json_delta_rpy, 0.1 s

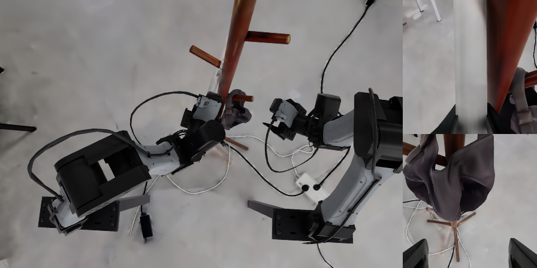R 322 -222 907, 38 65 -66, 90 -41 13, 67. L 325 -16 998, 85 -19 -50, -27 -96 -10, 20. Camera 87 -11 1833, 17 1 -98, 5 -100 0

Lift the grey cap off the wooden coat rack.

{"right": {"position": {"x": -3.9, "y": 1.9, "z": -4.3}, "rotation": {"roll": -0.3, "pitch": 0.0, "yaw": 0.5}, "grip": 0.67}, "left": {"position": {"x": 0.7, "y": 0.1, "z": 3.0}, "grip": 0.00}}
